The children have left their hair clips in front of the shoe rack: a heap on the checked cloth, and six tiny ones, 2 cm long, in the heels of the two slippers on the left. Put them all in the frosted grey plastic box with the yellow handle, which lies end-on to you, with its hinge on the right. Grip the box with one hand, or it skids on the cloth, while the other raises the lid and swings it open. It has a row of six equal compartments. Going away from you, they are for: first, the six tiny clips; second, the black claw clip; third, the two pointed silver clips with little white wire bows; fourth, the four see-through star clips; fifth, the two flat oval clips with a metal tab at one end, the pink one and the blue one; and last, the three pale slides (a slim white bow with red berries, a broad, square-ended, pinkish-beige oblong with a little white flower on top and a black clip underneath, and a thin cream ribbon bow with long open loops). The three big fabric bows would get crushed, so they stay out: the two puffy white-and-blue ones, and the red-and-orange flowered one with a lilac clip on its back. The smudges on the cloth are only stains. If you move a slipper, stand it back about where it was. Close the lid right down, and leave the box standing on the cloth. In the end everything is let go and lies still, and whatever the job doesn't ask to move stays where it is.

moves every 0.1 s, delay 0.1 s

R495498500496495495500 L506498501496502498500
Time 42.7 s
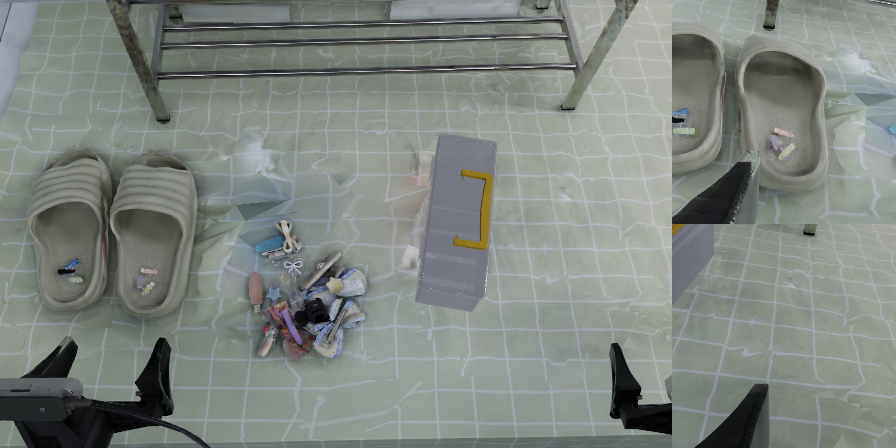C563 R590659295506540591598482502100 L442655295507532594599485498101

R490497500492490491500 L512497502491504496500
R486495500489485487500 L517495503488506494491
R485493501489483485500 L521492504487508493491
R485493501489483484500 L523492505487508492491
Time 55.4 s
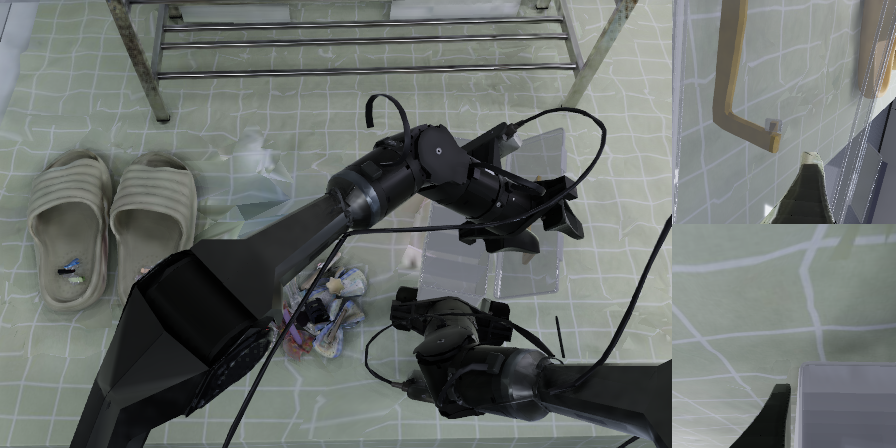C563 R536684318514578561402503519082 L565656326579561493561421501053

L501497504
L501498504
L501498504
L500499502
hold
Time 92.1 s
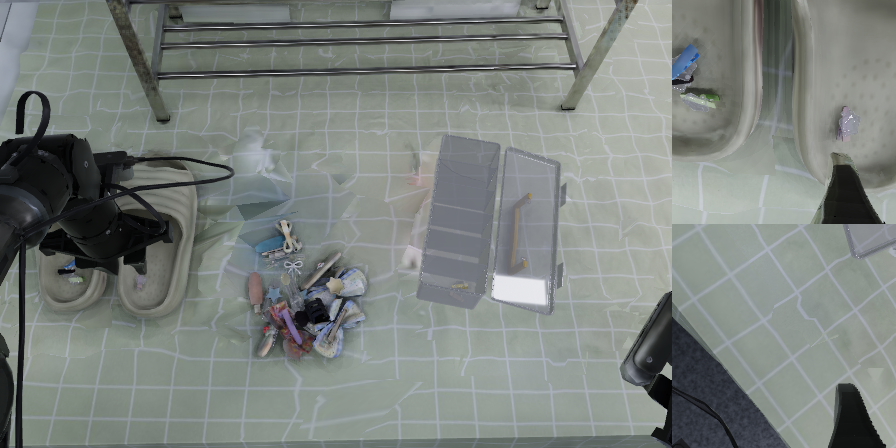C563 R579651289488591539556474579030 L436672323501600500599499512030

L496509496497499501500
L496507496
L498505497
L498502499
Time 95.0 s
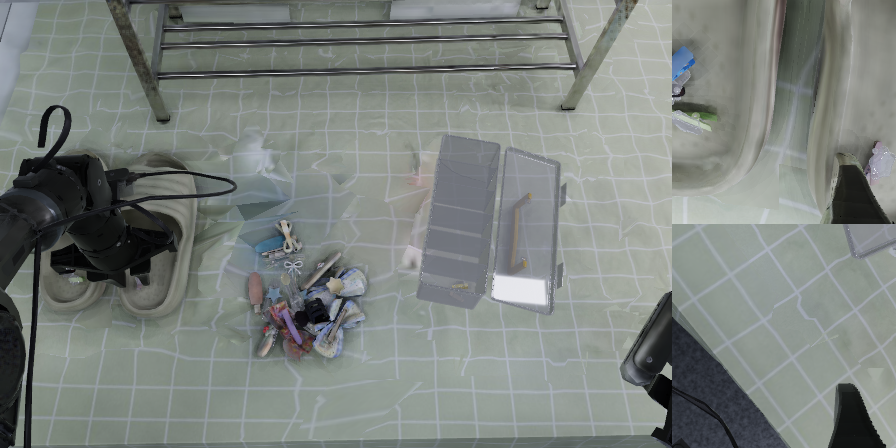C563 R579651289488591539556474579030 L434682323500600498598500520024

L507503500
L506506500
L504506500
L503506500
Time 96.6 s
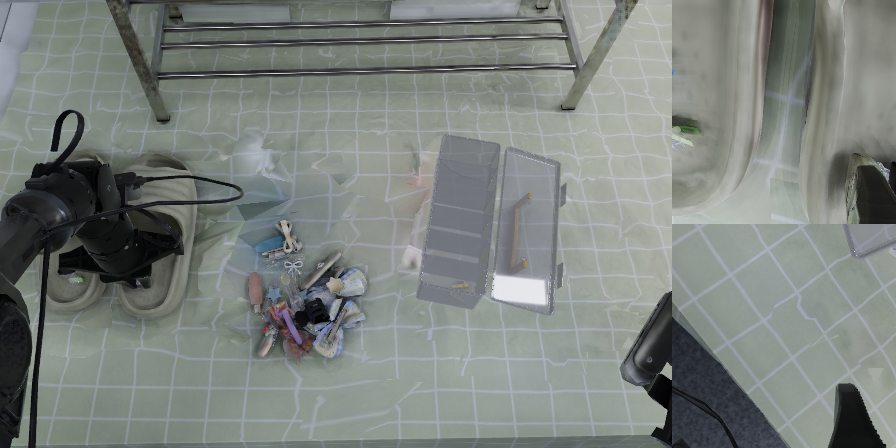C563 R579651289488591539556474579030 L435685323500600498598501520012

L501500499499500500495
L501500499500500500506
hold
hold
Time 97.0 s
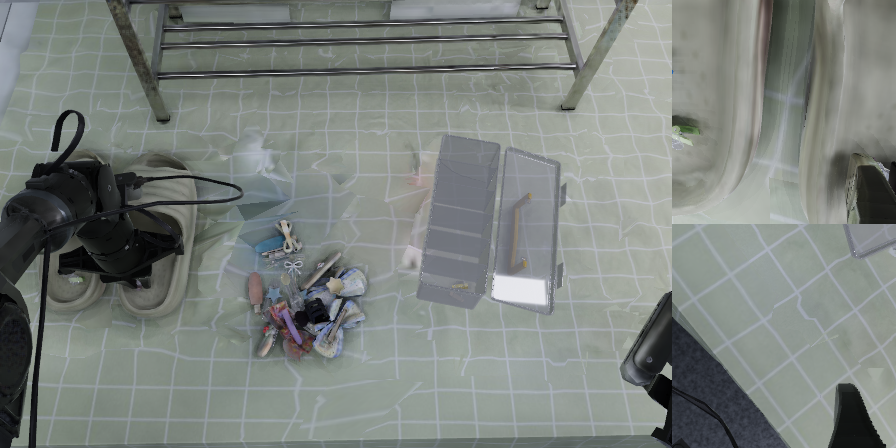C563 R579651289488591539556474579030 L435685323500600498598501520012

hold
L500486499
L501473499
L505461501500501499500
L508453504502502498500
L516455510504504497500
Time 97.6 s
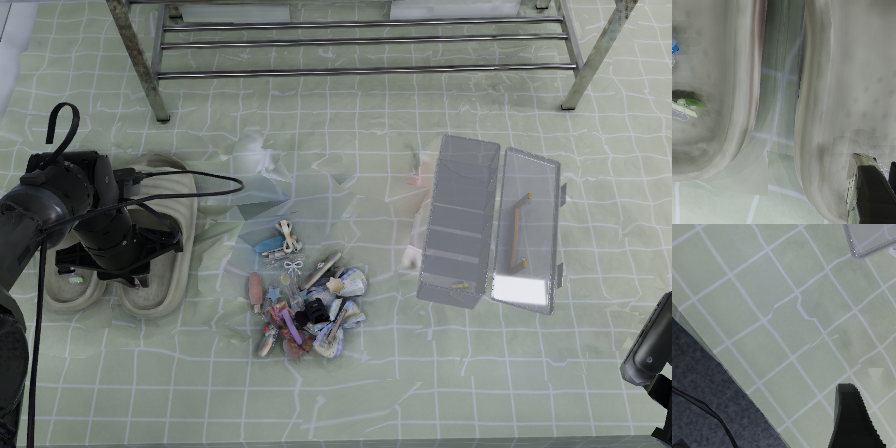C563 R579651289488591539556474579030 L436679322500600496598501519012

L523459512504505496500
L530469516504505496500
L534476519505505496500
L536483520505504496500
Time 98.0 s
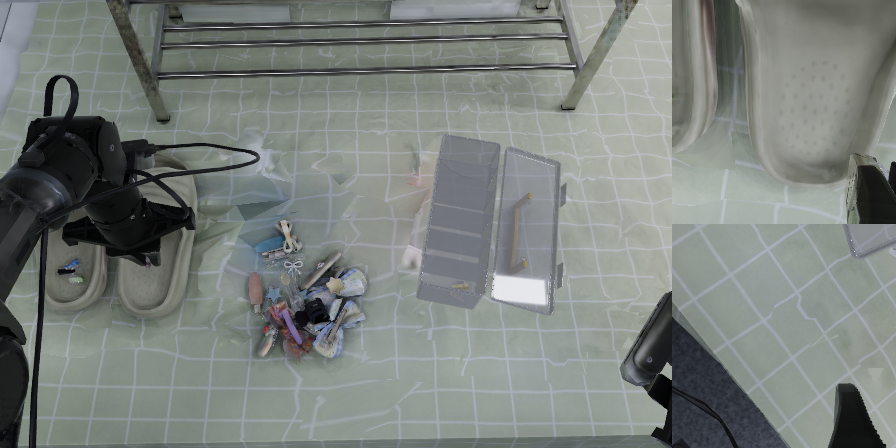C563 R579651289488591539556474579030 L444669326503600498599497513012

L537488521504504496500
L538492519503504496500
L539492518503504496500
L540492516503503496500
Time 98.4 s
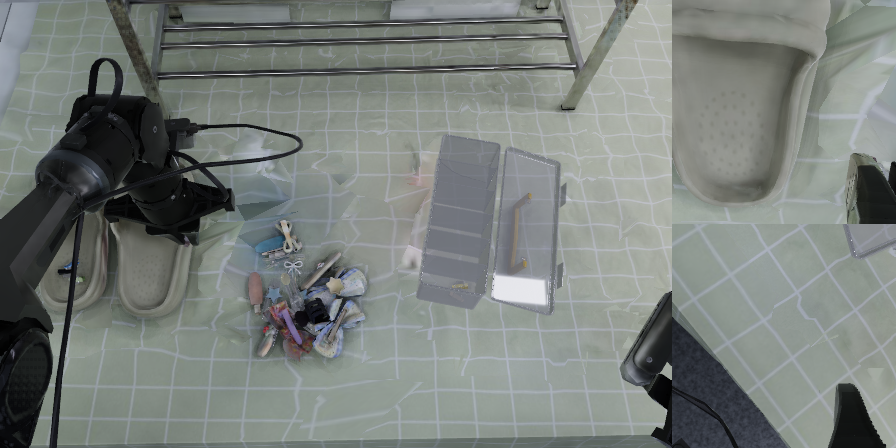C563 R579651289488591539556474579030 L456667332506600501600494507012

L541492515503503496500
L542492512503503496500
L542492511503503496500
L542492509502503496500
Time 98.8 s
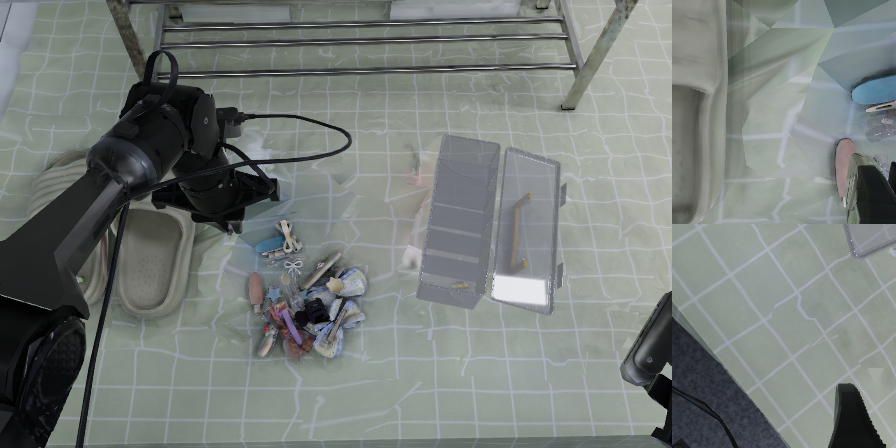C563 R579651289488591539556474579030 L469667336509600502600491503012

L542492508502503496500
L542492506502504496500
L542492504502504495500
L542492502502503495500
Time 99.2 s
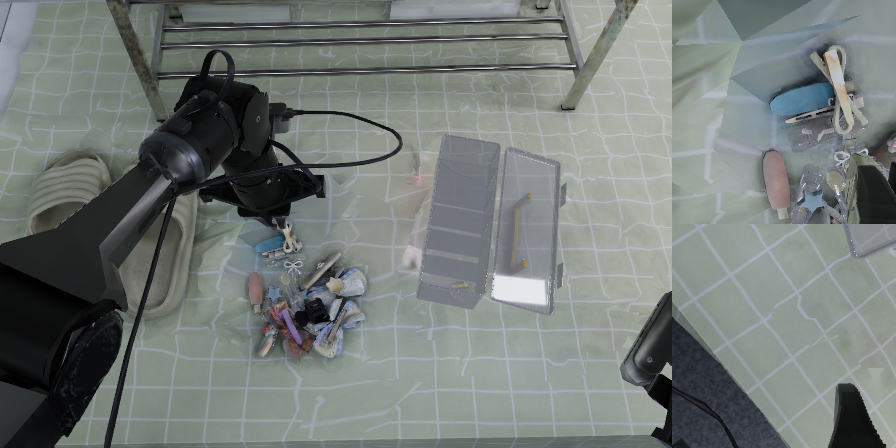C563 R579651289488591539556474579030 L483667337512599503599488498012

L543492501502503495500
L543492499502503495500
L543492498502503495500
L542492496501503495500
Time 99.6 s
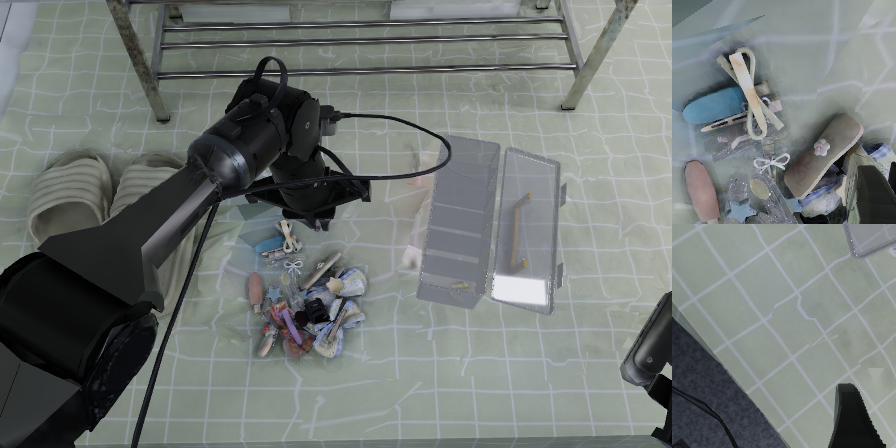C563 R579651289488591539556474579030 L497667336516599503598484493012

L542491495501503495500
L542491493501504495500
L542491492501504495500
L541492490501504495500
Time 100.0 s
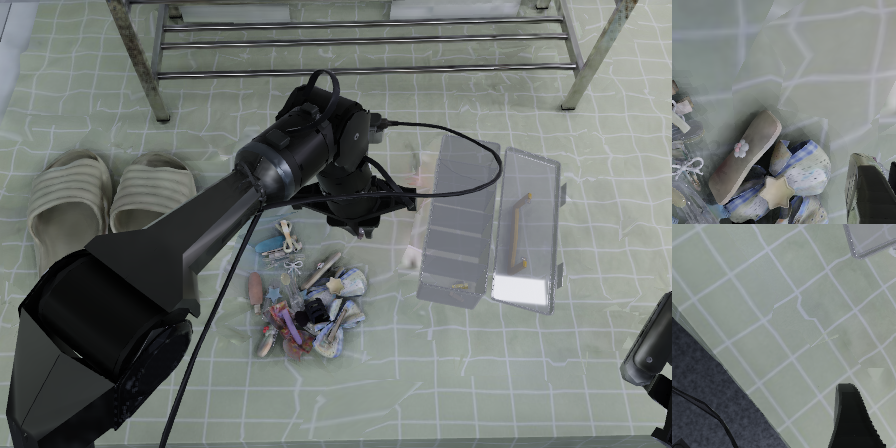C563 R579651289488591539556474579030 L510667334520598502597481488012

L541492489501503495500
L540492487500503495500
L540491486500503494500
L539491485500503494500
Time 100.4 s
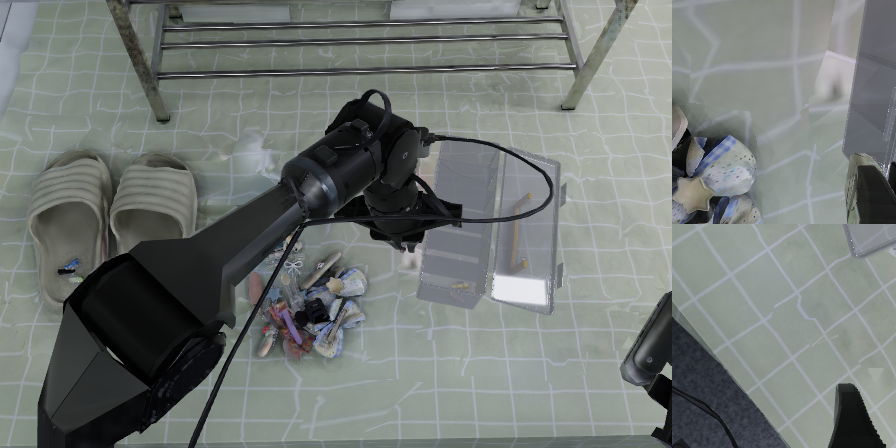C563 R579651289488591539556474579030 L523668329523597501596477484012

L539491484500503495500
L535500486500503495500
L531507488500502496500
L520506494501501497500
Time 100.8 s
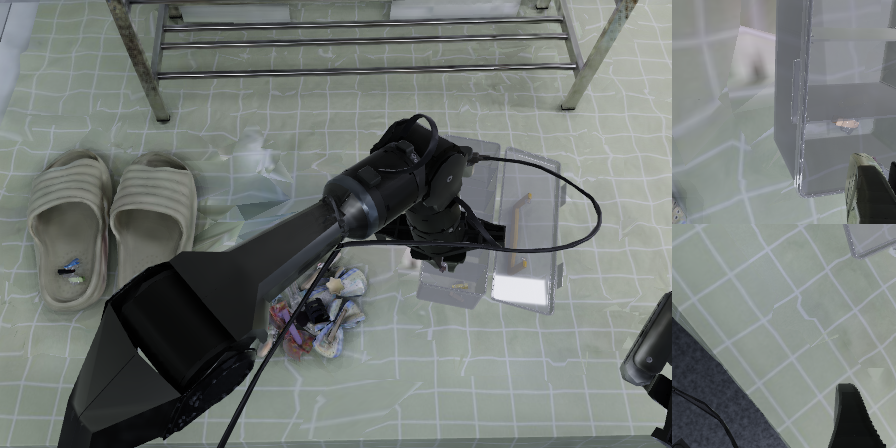C563 R579651289488591539556474579030 L534669322526597498595474480012

L515508501502500496500
L512507506503499496500
L510510507503499496500
L508507505502499497500
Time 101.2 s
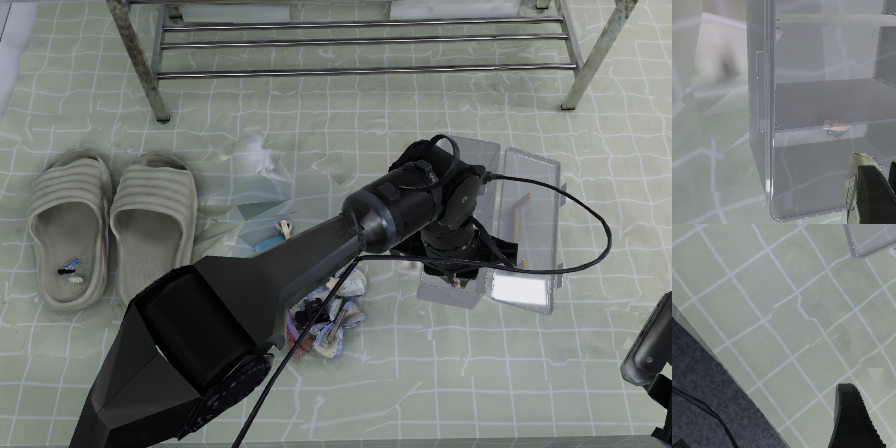C563 R579651289488591539556474579030 L538674321526596498594474480012

L507505505502500497500
L507503505502500497500
L507503504502500497500
L506503504501500497500
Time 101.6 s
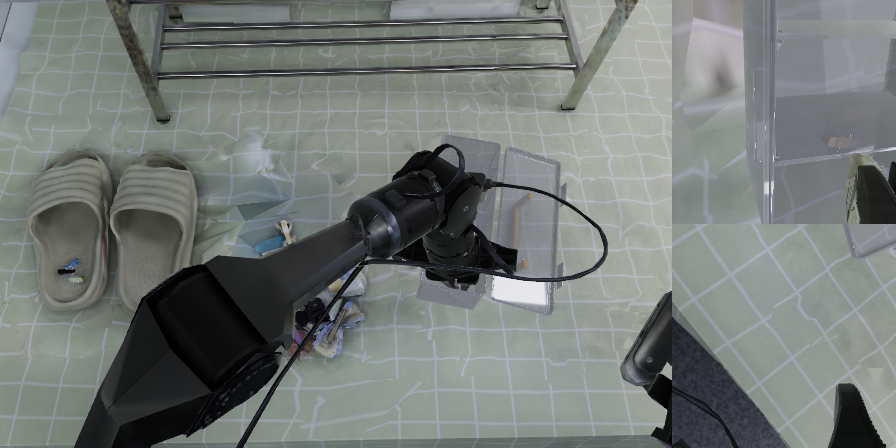C563 R579651289488591539556474579030 L539679321527596498594474480012

L506502504501500497500
L506502504502500497500
L506502505502500497500
L505499504502500498500
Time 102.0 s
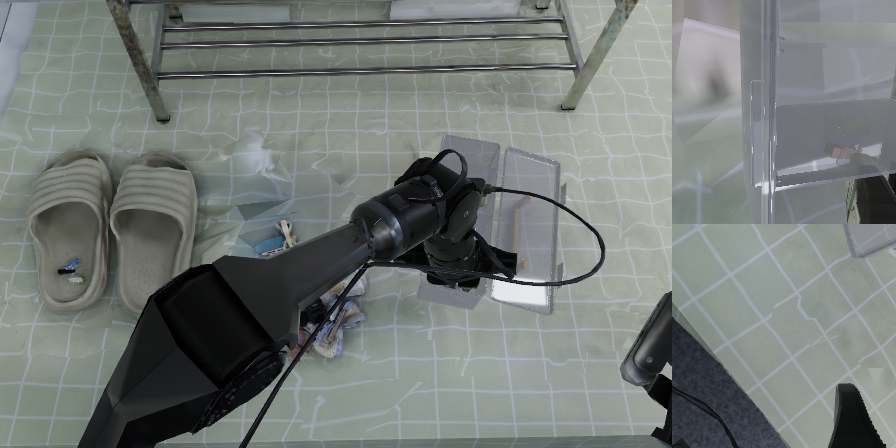C563 R579651289488591539556474579030 L540681321527596498594473481012

L504497504
L504495504
L504494504502501498500
L504493504502501497500
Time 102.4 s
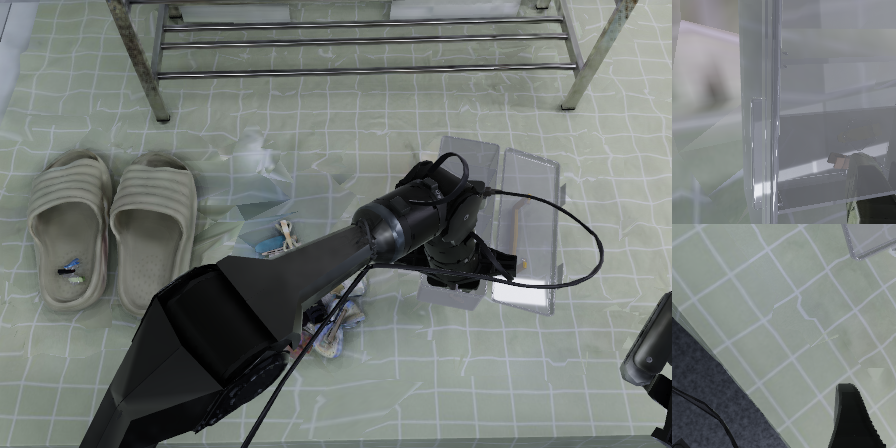C563 R579651289488591539556474579030 L540683321527596497594473481012

L504492504502500497500
L504493504502500498500
L503494504
L503494503
L501495503
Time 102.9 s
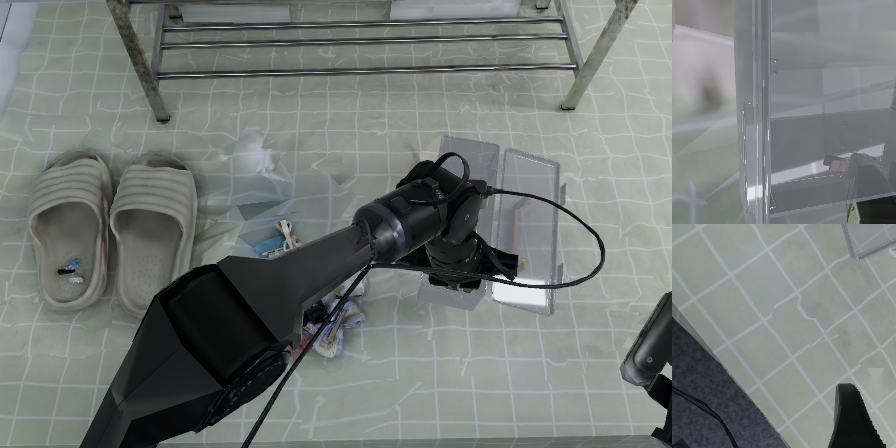C563 R579651289488591539556474579030 L541682321527596498594473480012

L501496502
L501497502
L500497502
L500498501
L500498501
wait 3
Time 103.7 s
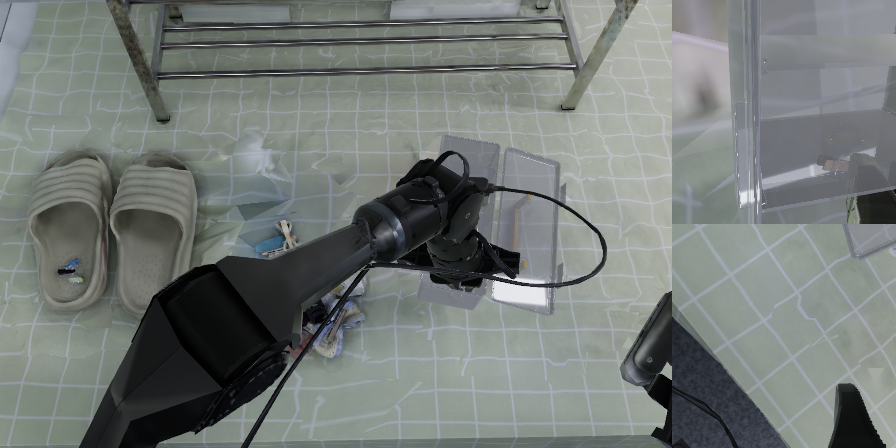C563 R579651289488591539556474579030 L541682321528596499594472480012

L499500500500500500514
L499500500500500500509
hold
hold
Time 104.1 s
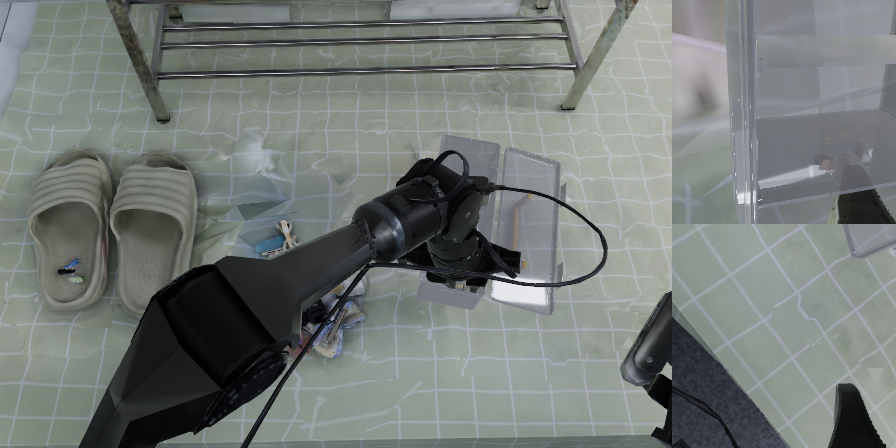C563 R579651289488591539556474579030 L542681322529596499594472480022

hold
hold
hold
L495488499
L491476499
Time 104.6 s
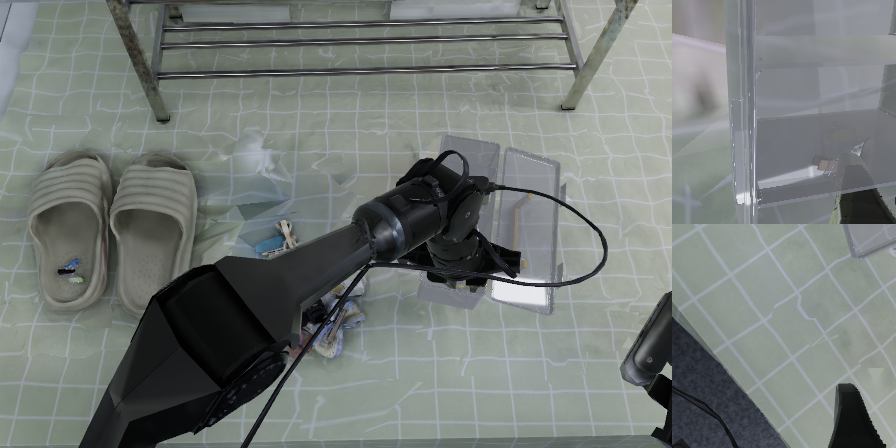C563 R579651289488591539556474579030 L542681322529596499594472480021

L485466500
L480463501
L472474509500502503500
L467484516502503504500
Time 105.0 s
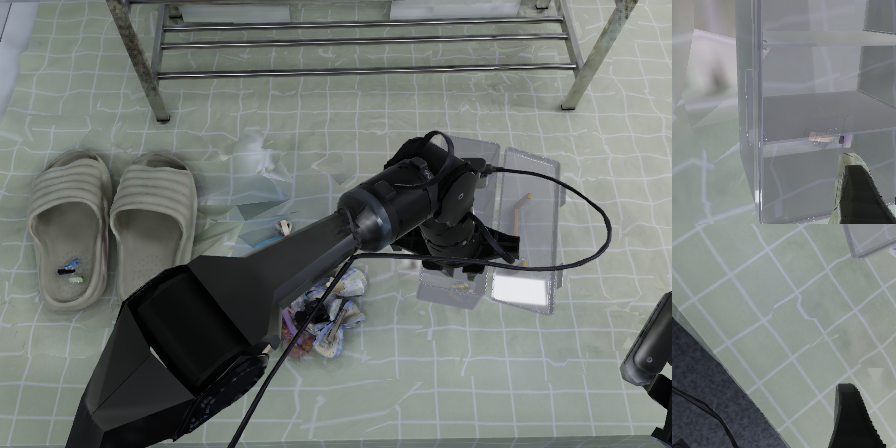C563 R579651289488591539556474579030 L538671322530595500593471480021

L462494521503504505500
L459501521502504506500
L457504519502504506500
L457504518501504506500
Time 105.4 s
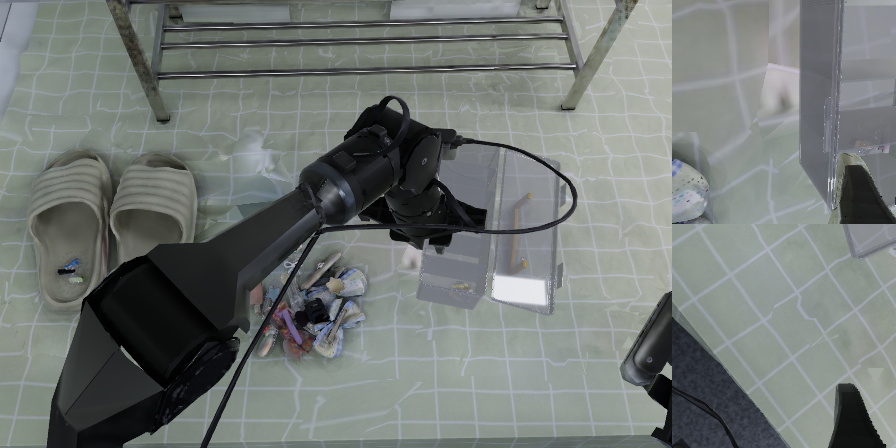C563 R579651289488591539556474579030 L528667330528596503593473476021

L457503516501504506500
L457502516501504506500
L456502514501504506500
L455503513501505507500
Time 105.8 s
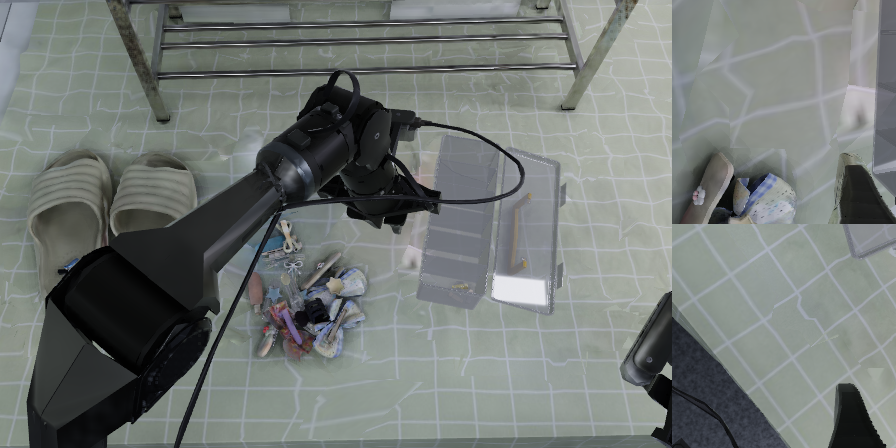C563 R579651289488591539556474579030 L515667337525597505593477472021

L454503511501505507500
L454503509500505507500
L454502507500504506500
L454502506499504506500
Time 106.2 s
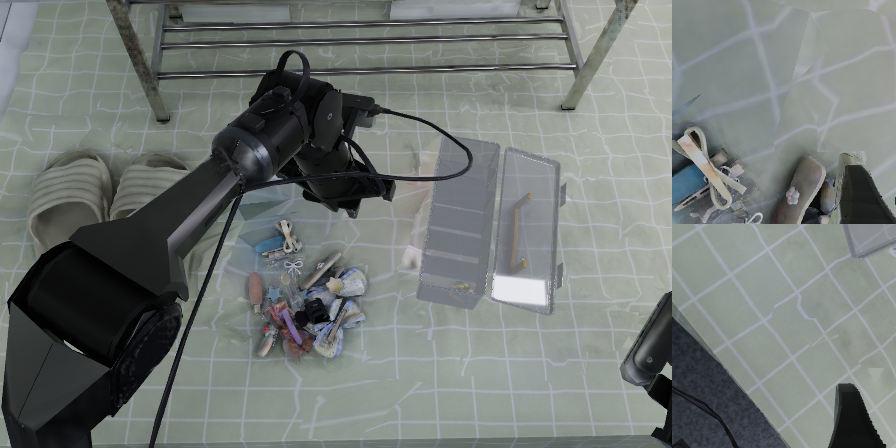C563 R579651289488591539556474579030 L502667342521598507593483467021

L454502504499505506500
L453502503499505506500
L453503500499505506500
L453502499498505506500
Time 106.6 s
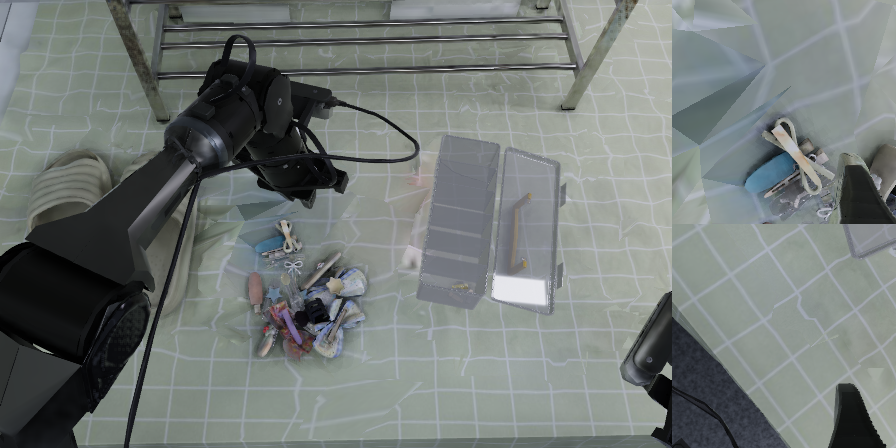C563 R579651289488591539556474579030 L487666345517598508592487463021

L453502498498505506500
L453502497498505506500
L453503494498505506500
L454503492497505506500
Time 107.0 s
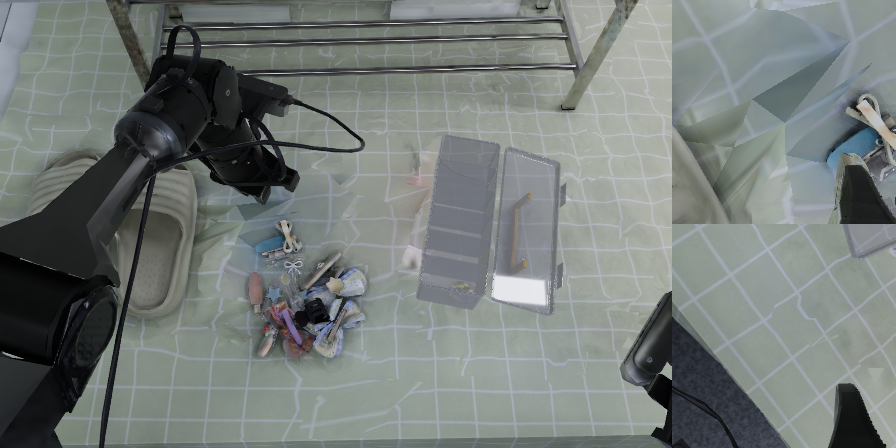C563 R579651289488591539556474579030 L473666346513599508591492459021

L454502490497505505500
L454502489497505505500
L454502486496505505504
L455502485496505505500
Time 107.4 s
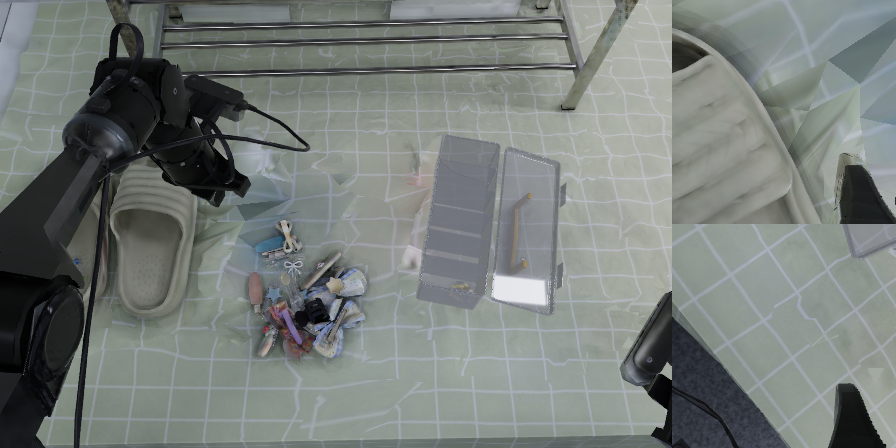C563 R579651289488591539556474579030 L458666345509599508589495454022

L456502483496505505500
L457502481496505505500
L457502479495505504500
L458503478495505504500
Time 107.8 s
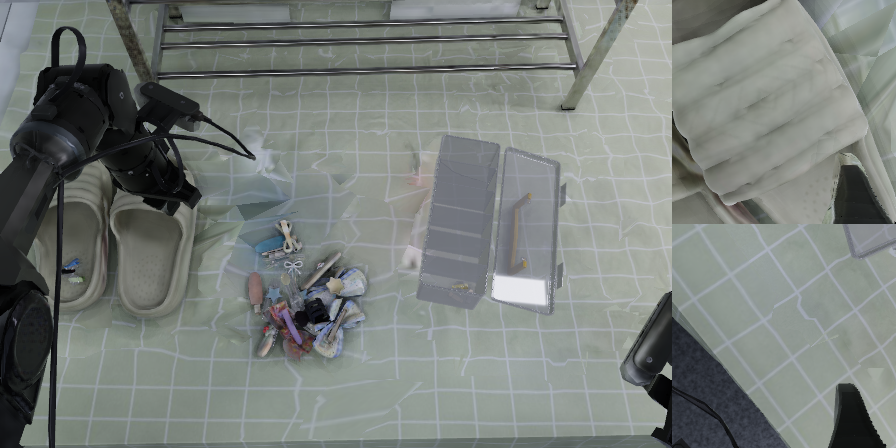C563 R579651289488591539556474579030 L444666342505600507587499450024

L459503476495505504500
L460503474494506504500
L460504475494506503500
L461506475494505502500
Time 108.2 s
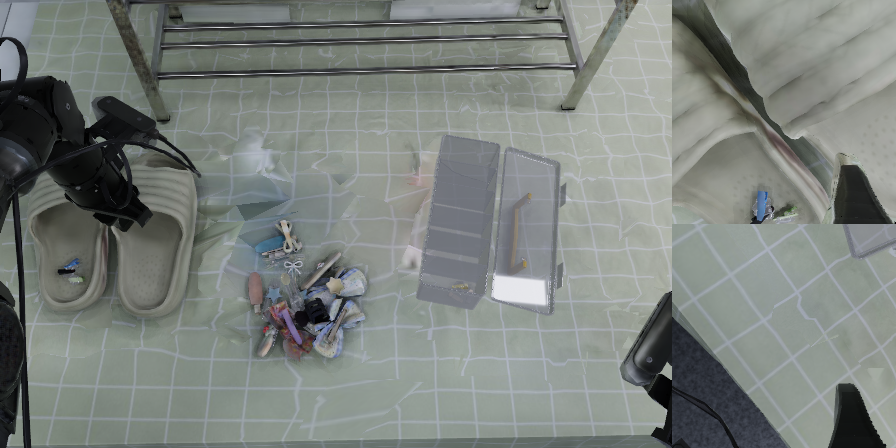C563 R579651289488591539556474579030 L431666336502600505584501446024

L464511478494504502500
L469513481494503501500
L474513486495503501500
L484511490496502500500
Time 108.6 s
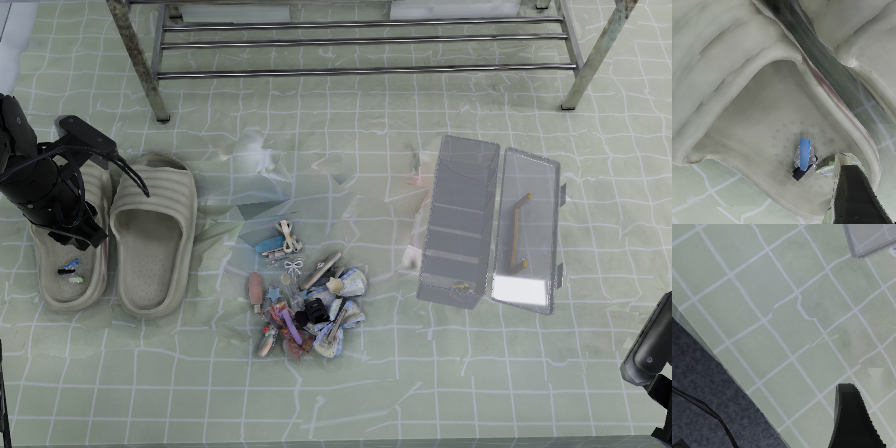C563 R579651289488591539556474579030 L420667331501600501582500442024

L488513493496501500500
L489515495496500500500
L489516495496500500500
L490515495496500500500
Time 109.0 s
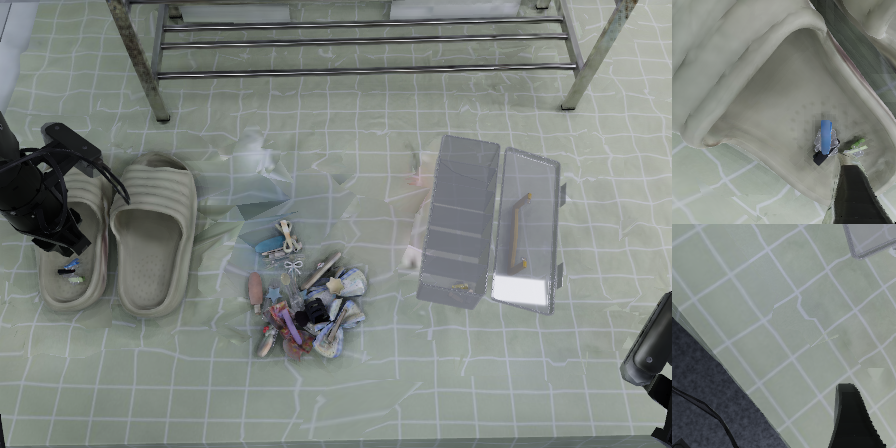C563 R579651289488591539556474579030 L415669330501600501581500441024

L491514495497500499500
L491513495497500499500
L492513495497500499500
L493513495496500499500
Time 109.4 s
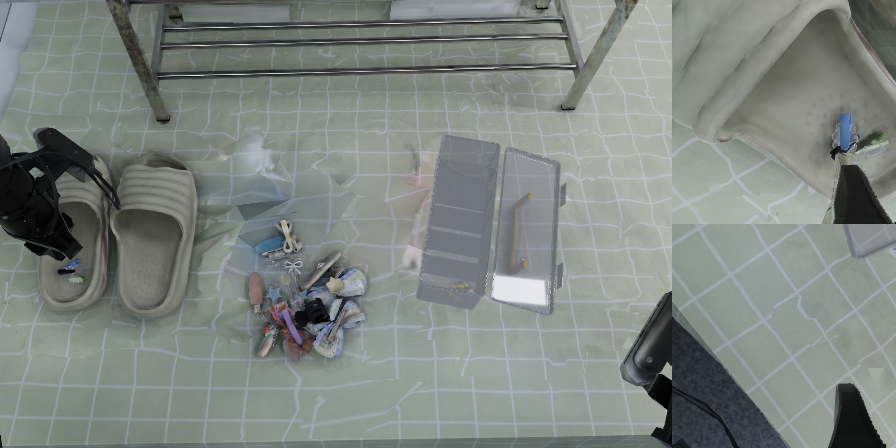C563 R579651289488591539556474579030 L412671329500600500581500441024

L496512496496500499500
L498510496496500499500
L499508496497500499500
L499507497
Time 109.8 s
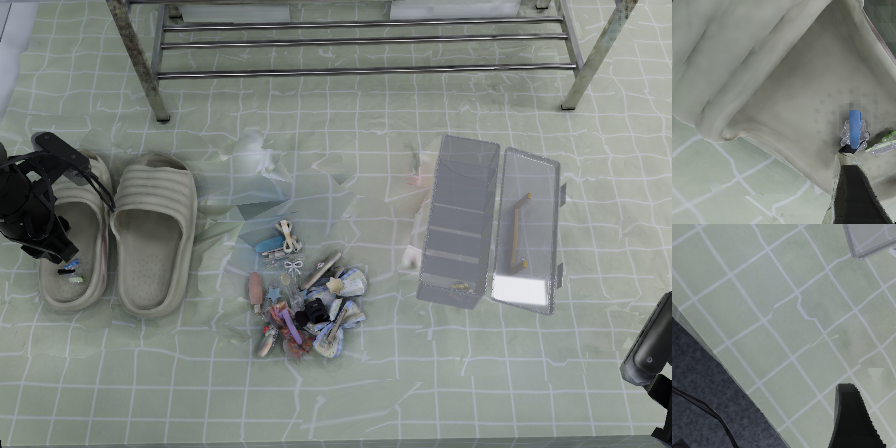C563 R579651289488591539556474579030 L411672329501600499581499441024

L499506497
L500506497
L500505497
L500504498
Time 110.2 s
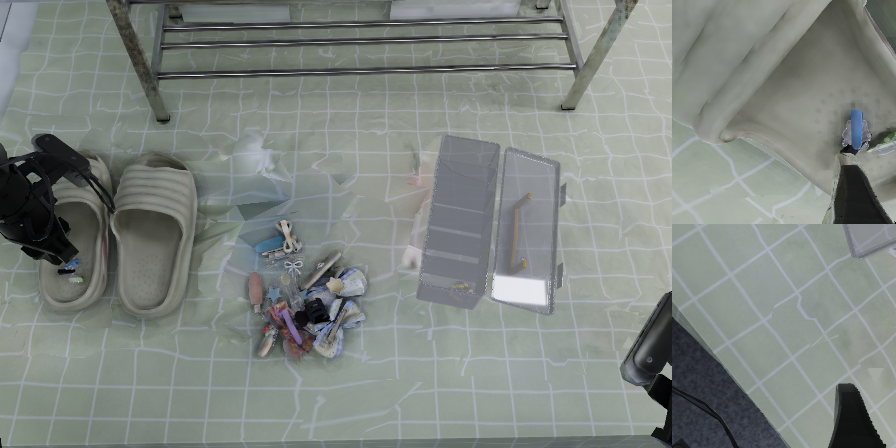C563 R579651289488591539556474579030 L411673329501600498581498441024

L500502498
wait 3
L501503500500499501500
L502506500500498501500
L502508501500497500500
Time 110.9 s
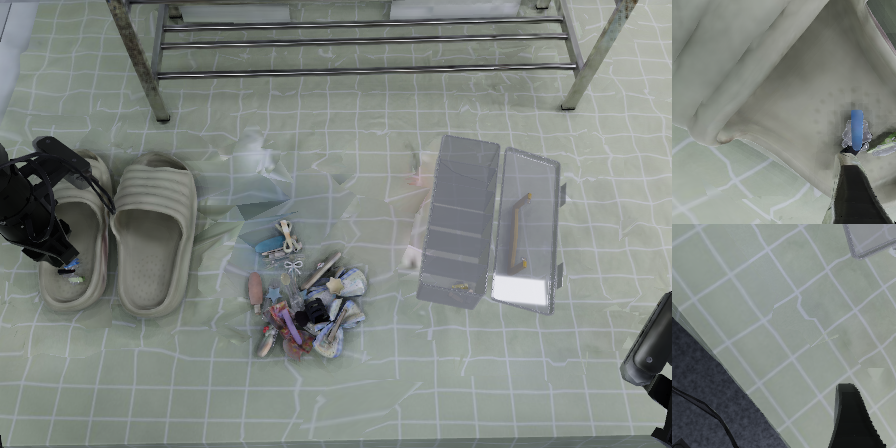C563 R579651289488591539556474579030 L411674328501600497581497441024

L502509502500496500500
L503509503500496500500
L503509503501496501500
L503509503
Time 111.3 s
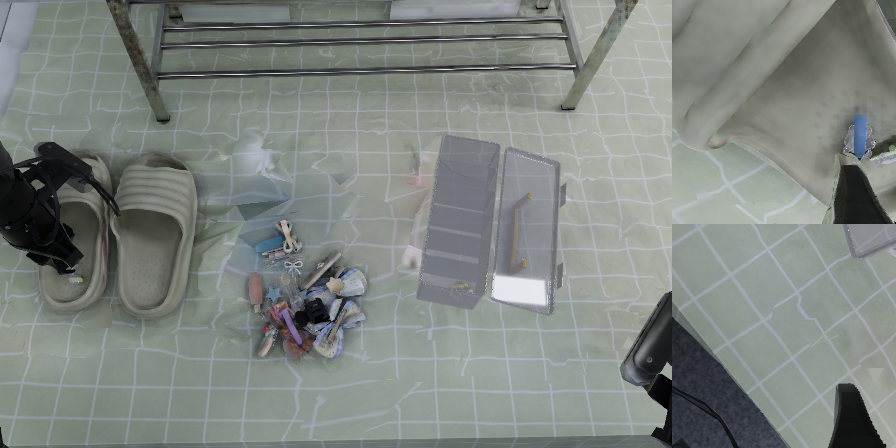C563 R579651289488591539556474579030 L411677328502600496583497444024

L503510503
L502510502
L502510502
L502509502
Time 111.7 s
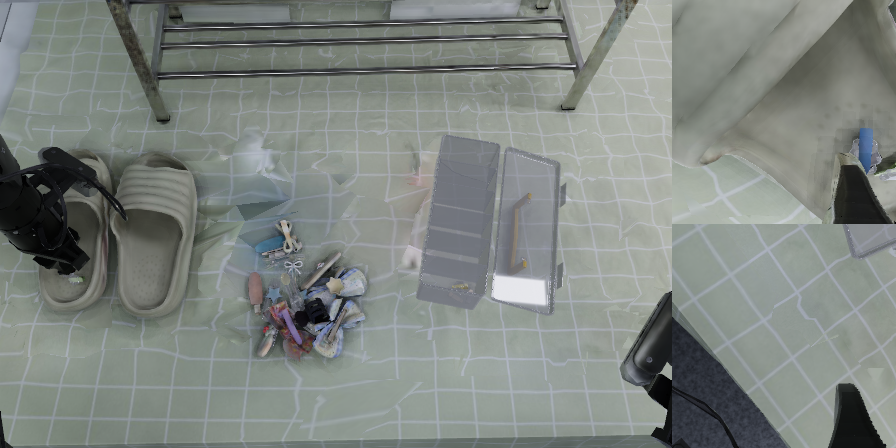C563 R579651289488591539556474579030 L411680328501600497584497446024

L502509502
L502509502
L502508502
L502507502
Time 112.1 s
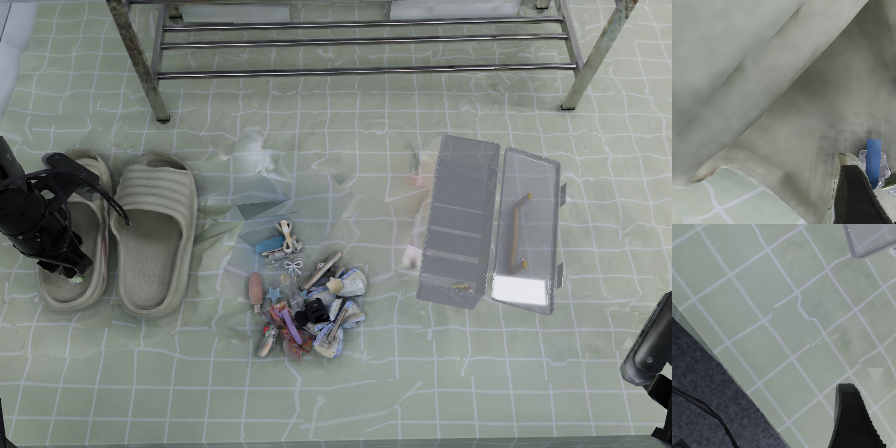C563 R579651289488591539556474579030 L411683328501600497584497446024

L502506502
L502505502
L502503502
L502502502
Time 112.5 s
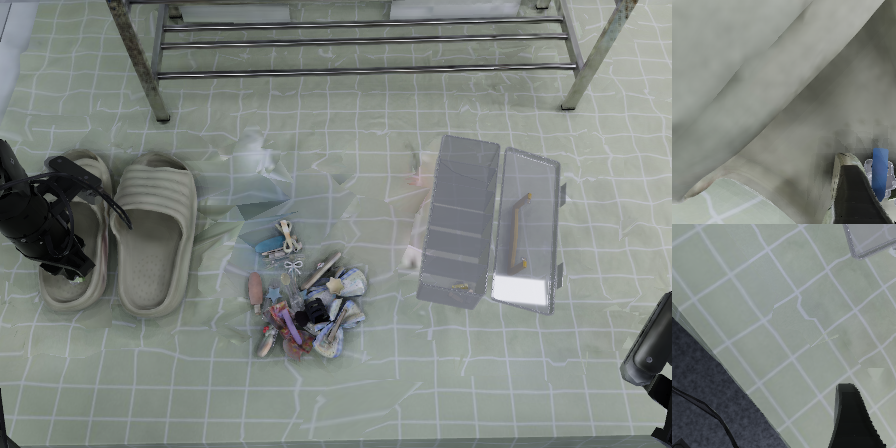C563 R579651289488591539556474579030 L411684328501600497584497446024

L502501502500500500495
L502501502500500500495
L502500502500500500492
L501500501500500500492
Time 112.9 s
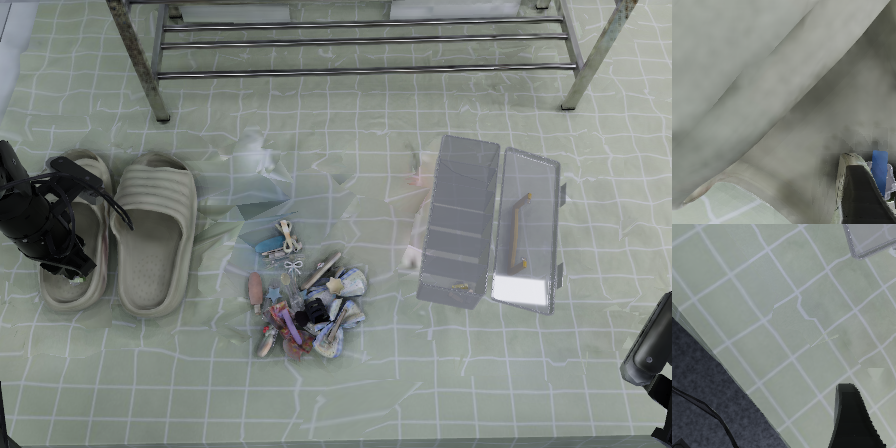C563 R579651289488591539556474579030 L411685328501600497584497446019

L501500501500500500492
L500500501500500500494
L500500501500500500495
L500500501500500500495
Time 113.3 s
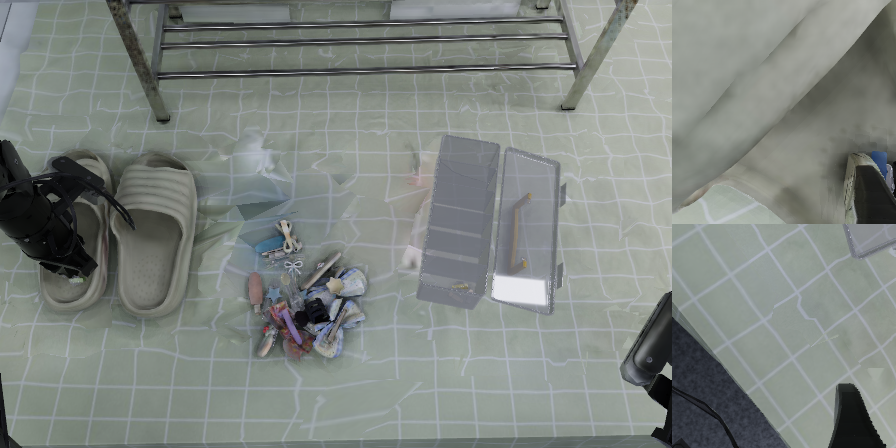C563 R579651289488591539556474579030 L412685328501600497584497446013

L500499501500500500495
L500499501501500500506
hold
hold
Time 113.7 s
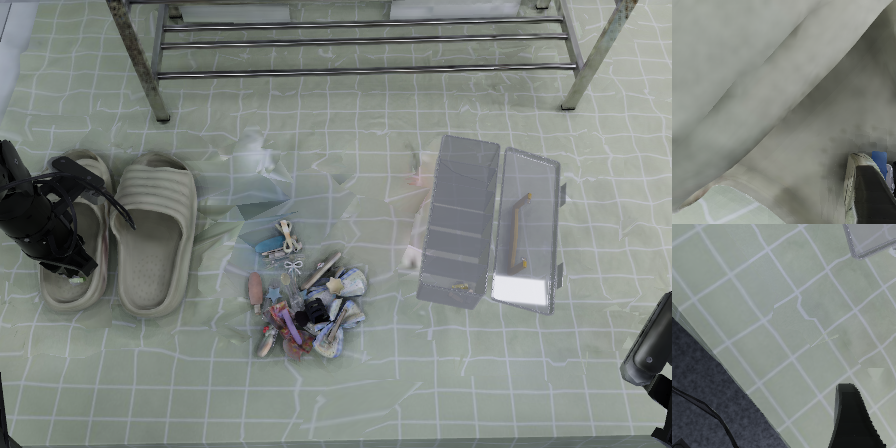C563 R579651289488591539556474579030 L412685328501600497584497446013

hold
L500486501
L500472501
L505461501501499499500
L510454500501498498500
L520458502501496498500
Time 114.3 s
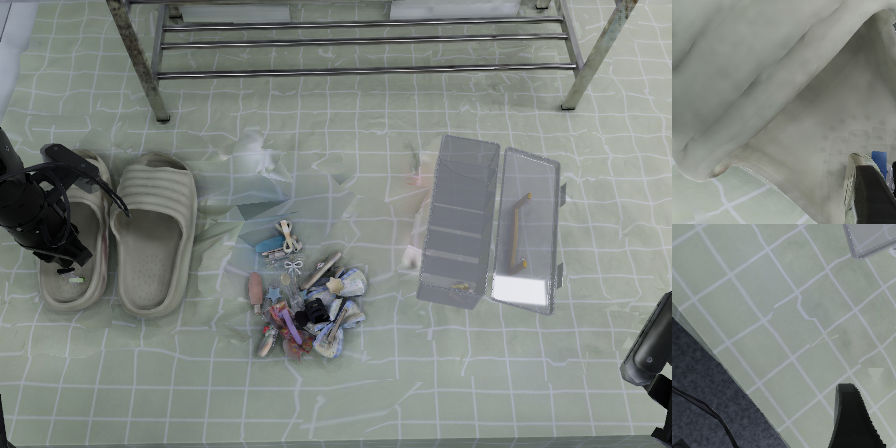C563 R579651289488591539556474579030 L412678330501600499584499446013

L528464506502495497500
L535475512502495496500
L538483515502495496500
L540489516502495496500
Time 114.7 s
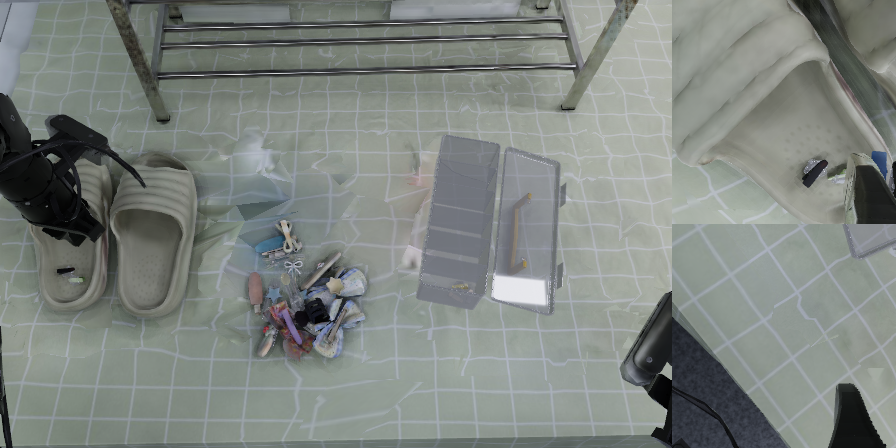C563 R579651289488591539556474579030 L420669334502600501586499449013

L541493516501495497500
L541497515500495496500
L541498513500495496500
L541498511499495496500
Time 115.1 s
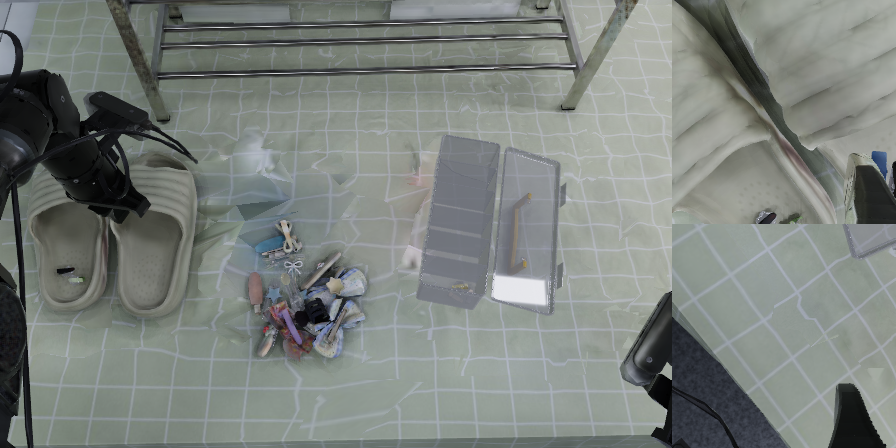C563 R579651289488591539556474579030 L433667340504600505588498452013

L542498510499495496500
L543498509499495496500
L543498507499495496500
L543498505499495496500
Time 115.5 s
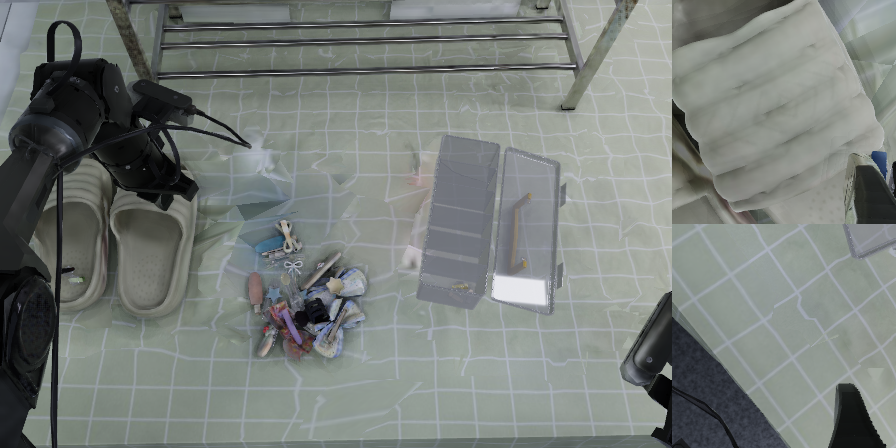C563 R579651289488591539556474579030 L446667345507600506590496456013

L543498503499495496500
L543498502499496496500
L543497501499496496500
L544497500499496496500
